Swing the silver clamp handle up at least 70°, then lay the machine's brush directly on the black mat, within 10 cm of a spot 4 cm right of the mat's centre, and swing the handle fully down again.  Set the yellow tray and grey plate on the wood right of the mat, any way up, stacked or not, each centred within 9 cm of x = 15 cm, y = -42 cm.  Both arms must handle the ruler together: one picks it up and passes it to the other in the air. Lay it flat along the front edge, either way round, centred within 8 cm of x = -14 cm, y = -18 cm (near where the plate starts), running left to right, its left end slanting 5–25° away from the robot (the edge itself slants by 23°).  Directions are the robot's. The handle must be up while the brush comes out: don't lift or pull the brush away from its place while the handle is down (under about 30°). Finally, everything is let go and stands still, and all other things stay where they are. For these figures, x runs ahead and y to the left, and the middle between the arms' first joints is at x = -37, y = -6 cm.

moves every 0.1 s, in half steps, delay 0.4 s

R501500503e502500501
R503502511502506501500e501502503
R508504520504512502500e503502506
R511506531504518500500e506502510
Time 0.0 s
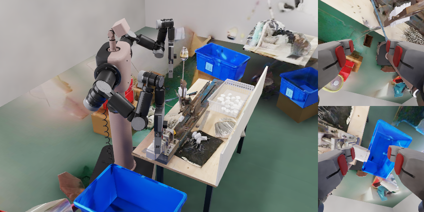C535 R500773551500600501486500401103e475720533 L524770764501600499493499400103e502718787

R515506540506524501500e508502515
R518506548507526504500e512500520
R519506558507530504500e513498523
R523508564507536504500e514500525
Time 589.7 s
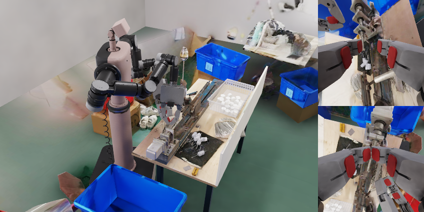C535 R518780608495598480404500527006e485700587 L513793643522564426447571546052e465767757

L493520501498502495500
L496520498498502495500
L499524497497502489500e447508501
L498530499497500489500e437508499
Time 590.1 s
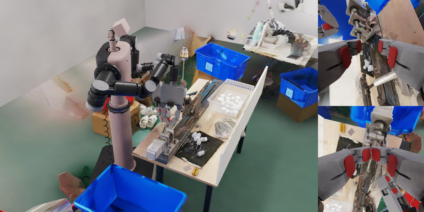C535 R518780608495598480404500527006e485700587 L511799643524560424458577547053e455770761

L496530498498500492500
L498530499498500492500
L498526499498500492506e458502503
L498524499499500493500e462500496
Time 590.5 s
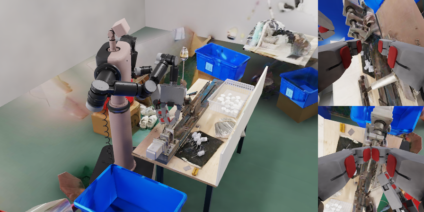C535 R518780608495598480404500527004e485700587 L511803643527556422464581546057e446772762

L501520498498500495505
L501518498498502495500
L500518500498500495500
L500516500498500495500e472498492
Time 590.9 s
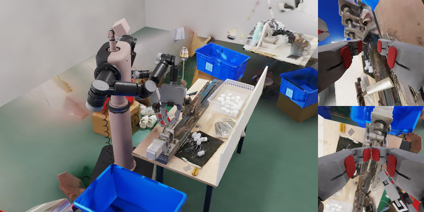C535 R518780608495598480404500527005e485700587 L511808642531553421469584545059e438772764

L498516499500500496500e474498489
L502510496499500497505
L501510498497500496500
L502510501497500496506
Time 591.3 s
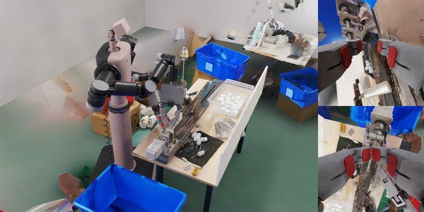C535 R518780608495598480404500527006e485700587 L511812642533551420474586544055e434772765

L500512500
L501508498502500496500e484498487
L501506498e482498486
L501506498498500499500
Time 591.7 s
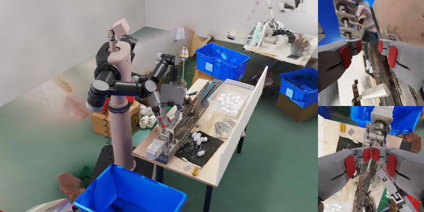C535 R518780608495598480404500527004e485700587 L511814642534549419476587543054e431772764

L500506500498500499506
L500506500499500497500
L500504500
L500506500e489498490
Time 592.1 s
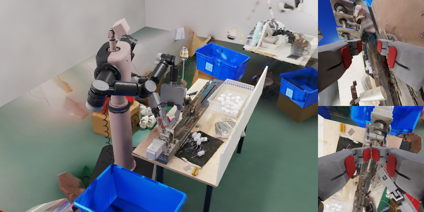C535 R518780608495598480404500527005e485700587 L511815641535548419478588543059e429772763

L503506499499500497500e489498487
L503504499
L500506500
L500504500501500498506
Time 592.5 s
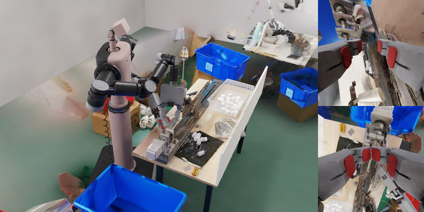C535 R518780608495598480404500527006e485700587 L511816641535547419480588543057e428772764

L500504500
L501504498499502497505
L501504498
L500504500e494498494
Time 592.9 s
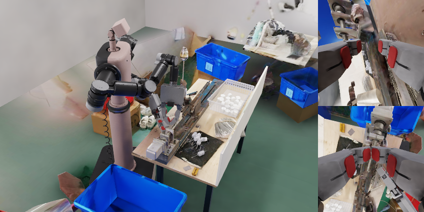C535 R518780608495598480404500527005e485700587 L511818641536547419480589542052e427771763

Le491498491
hold
L502500501500498500506
hold
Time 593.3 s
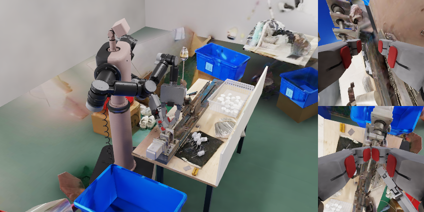C535 R518780608495598480404500527004e485700587 L511818641536546419483589542057e427771763

L500500500500500500505
hold
hold
hold
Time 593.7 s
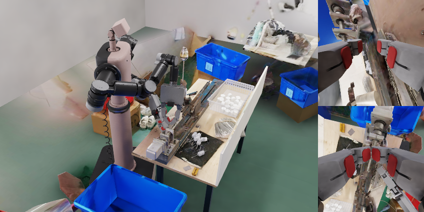C535 R518780608495598480404500527006e485700587 L511818641536546419482589542058e426771762

hold
L500500500500500500506
hold
L500500500500500500506
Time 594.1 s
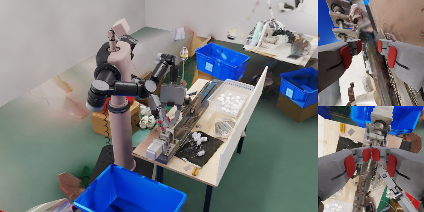C535 R518780608495598480404500527005e485700587 L511818641536546419482589542053e426771762

hold
hold
hold
hold
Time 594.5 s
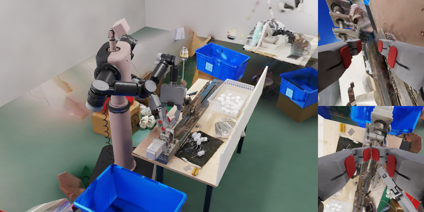C535 R518780608495598480404500527004e485700587 L511818641536546419482589542054e426771762

L500500500500500500506
hold
L500500500500500500506
hold
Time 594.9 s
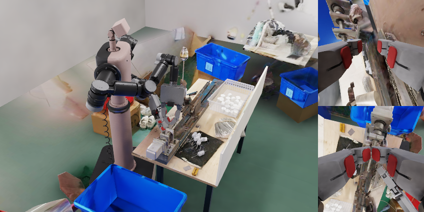C535 R518780608495598480404500527006e485700587 L511818641536546419482589542058e426771762

hold
hold
hold
L500500500500500500505
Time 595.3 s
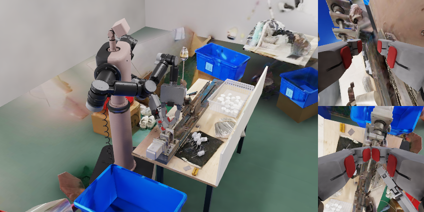C535 R518780608495598480404500527005e485700587 L511818641536546419482589542059e426771762

hold
L500500500500500500505
hold
hold
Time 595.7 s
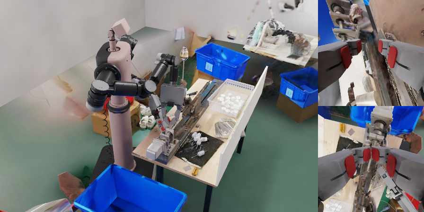C535 R518780608495598480404500527004e485700587 L511818641536546419482589542052e426771762

hold
hold
L500500500500500500507
hold
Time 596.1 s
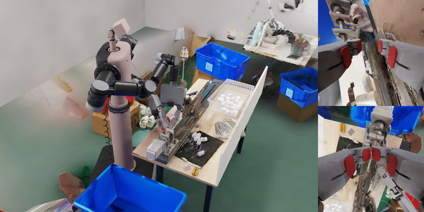C535 R518780608495598480404500527006e485700587 L511818641536546419482589542056e426771762

hold
hold
hold
hold
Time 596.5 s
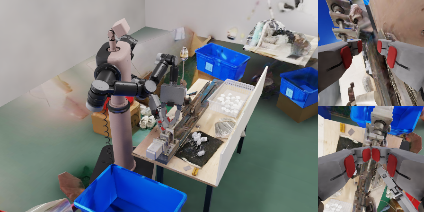C535 R518780608495598480404500527006e485700587 L511818641536546419482589542059e426771762

hold
L500500500500500500505
hold
L500500500500500500506
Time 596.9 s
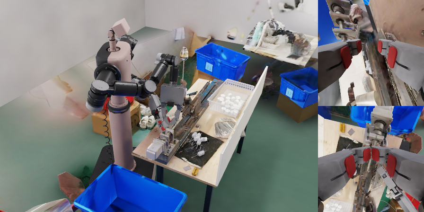C535 R518780608495598480404500527004e485700587 L511818641536546419482589542054e426771762

hold
hold
hold
hold
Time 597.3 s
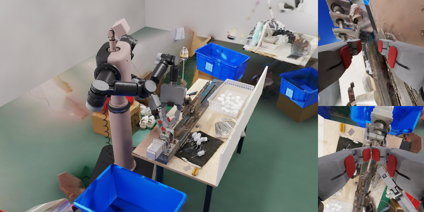C535 R518780608495598480404500527006e485700587 L511818641536546419482589542053e426771762

L500500500500500500506
hold
L500500500500500500505
hold
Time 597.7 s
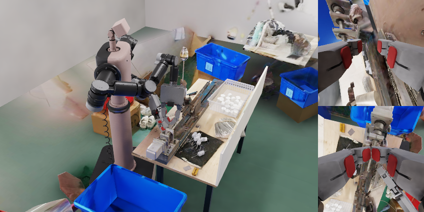C535 R518780608495598480404500527006e485700587 L511818641536546419482589542058e426771762

hold
hold
hold
L500500500500500500506
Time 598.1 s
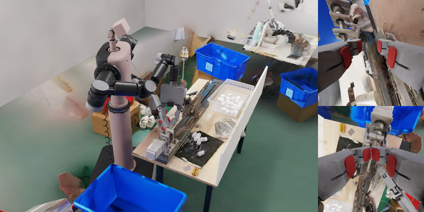C535 R518780608495598480404500527004e485700587 L511818641536546419482589542058e426771762

hold
L499500502500500500505
hold
hold
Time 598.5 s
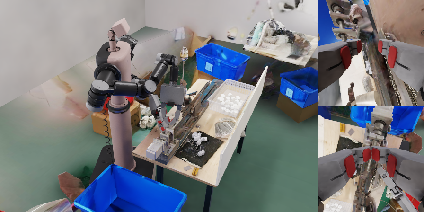C535 R518780608495598480404500527005e485700587 L511818641536546419482589542053e426771762

hold
hold
L500500500500500500506
hold
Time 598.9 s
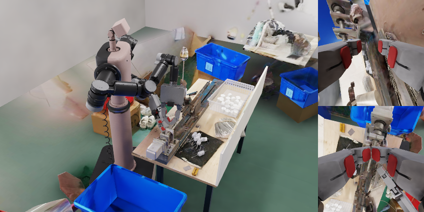C535 R518780608495598480404500527006e485700587 L511818641536546419482589542056e426771762

L500500500500500500505
hold
hold
hold
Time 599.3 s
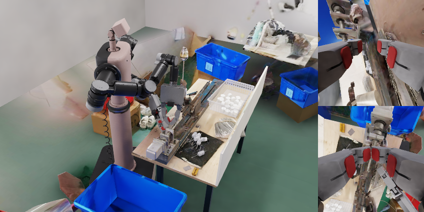C535 R518780608495598480404500527004e485700587 L511818641536546419482589542059e426771762

hold
L500500500500500500506
hold
hold
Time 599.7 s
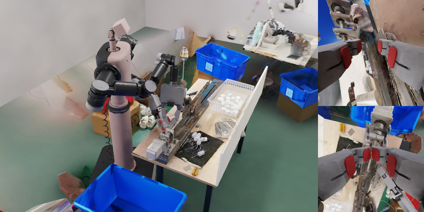C535 R518780608495598480404500527005e485700587 L511818641536546419482589542053e426771762

hold
hold
L500500500500500500505
hold
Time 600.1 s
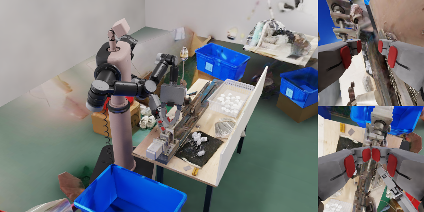C535 R518780608495598480404500527006e485700587 L511818641536546419482589542056e426771762

L500500500500500500505
hold
hold
hold
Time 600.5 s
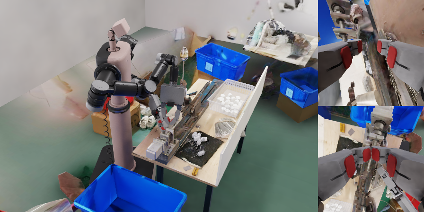C535 R518780608495598480404500527005e485700587 L511818641536546419482589542059e426771762

hold
L500500500500500500507
hold
L500500500500500500505
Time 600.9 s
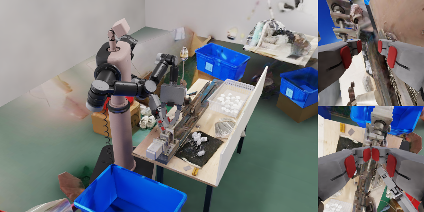C535 R518780608495598480404500527004e485700587 L511818641536546419482589542052e426771762

hold
hold
hold
hold
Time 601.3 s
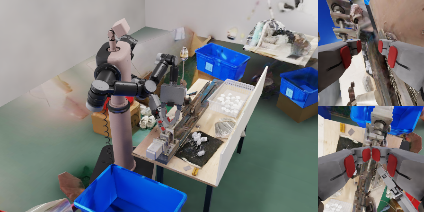C535 R518780608495598480404500527006e485700587 L511818641536546419482589542054e426771762

L500500500500500500505
hold
L500500500500500500506
hold
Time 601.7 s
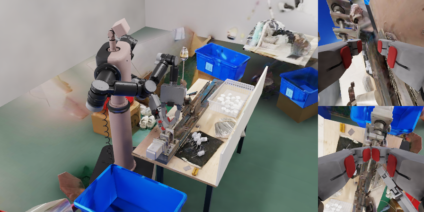C535 R518780608495598480404500527005e485700587 L511818641536546419482589542058e426771762

hold
hold
hold
hold
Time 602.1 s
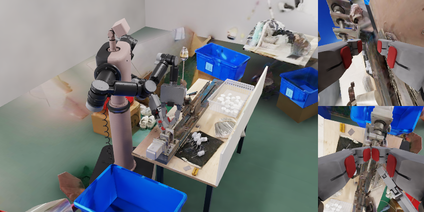C535 R518780608495598480404500527004e485700587 L511818641536546419482589542059e426771762

hold
L500500500500500500507
hold
hold
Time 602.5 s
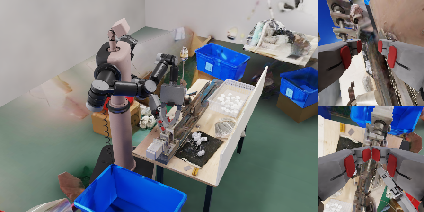C535 R518780608495598480404500527006e485700587 L511818641536546419482589542052e426771762

hold
hold
hold
hold
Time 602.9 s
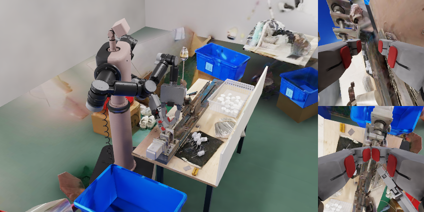C535 R518780608495598480404500527005e485700587 L511818641536546419482589542055e426771762

L500500500500500500506
hold
hold
hold
